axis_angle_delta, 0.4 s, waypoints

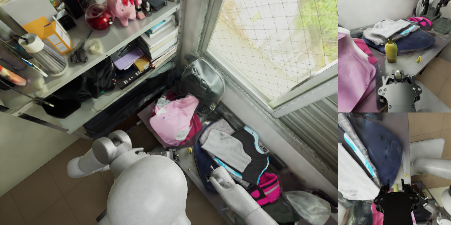R 269 -165 172, 0 0 -100, -99 12 0, 36. L 206 42 35, 75 -55 -38, -59 -81 1, 22. Camera 119 25 1201, 20 24 -95, 76 -65 0

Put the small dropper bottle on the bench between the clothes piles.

right position: 0.0 0.0 0.0; rotation: 0.47 0.70 -0.53 0.2; gripper: 3.6
left position: 0.2 0.1 -1.2; rotation: -0.62 -0.73 0.28 0.8; gripper: 0.0
